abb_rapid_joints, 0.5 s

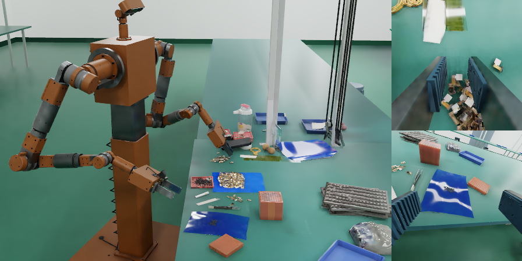R joints 69 -71 -85 -119 12 29 -9, 385 -379 116, 93 1 -36, 12 -95 28, 88. L joints -80 -100 131 -119 39 90 -39, 426 246 36, 57 11 -82, 20 -98 0, 22. Camera 943 -1679 875, -32 88 -34, 94 34 0
T_ROB_R: MoveAbsJ [69.2,-70.7,-84.9,-119.1,12.4,29.5,-9.1], vmax, fine, tool0;
T_ROB_R: g_MoveTo 88.0;
T_ROB_L: MoveAbsJ [-79.9,-99.6,130.6,-119.1,38.9,89.7,-38.6], vmax, fine, tool0;
T_ROB_L: g_MoveTo 22.1;

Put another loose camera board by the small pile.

T_ROB_L: MoveAbsJ [-79.2,-99.0,130.3,-118.0,38.7,87.9,-39.3], vmax, fine, tool0;
T_ROB_L: g_MoveTo 22.8;
